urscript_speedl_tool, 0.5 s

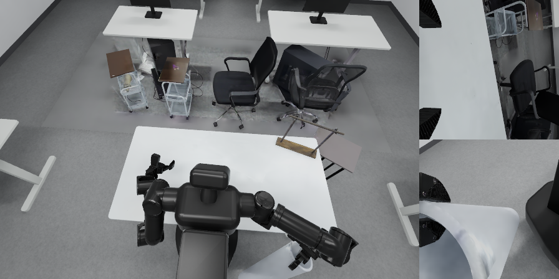R 508 1381 -73, -32 83 -46, 68 53 50, 20. L -291 1284 588, 28 56 78, 94 1 -34, 105. Camera 1488, 1 86 50, 100 -1 0

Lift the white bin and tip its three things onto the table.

speedl(in_tool([-0.050, 0.074, -0.097, 0.47, -0.28, -0.44]), a=5) # right
rq_move(255) # right
speedl(in_tool([0.000, 0.000, 0.000, 0.00, 0.00, 0.00]), a=5) # left
rq_move(0) # left
